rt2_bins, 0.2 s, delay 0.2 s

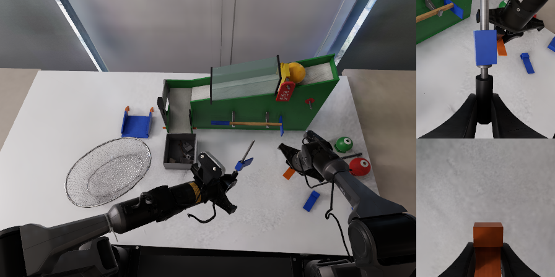R 321 -258 82, 21 -6 -98, -63 -77 -9, 23. L 212 -32 220, 46 -68 -58, -73 -66 19, 14. Camera 3 0 875, 46 5 -89, 6 -100 -2

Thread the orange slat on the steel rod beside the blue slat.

0 128 140 144 143 127 124 224 127 125 124 117 133 134 255
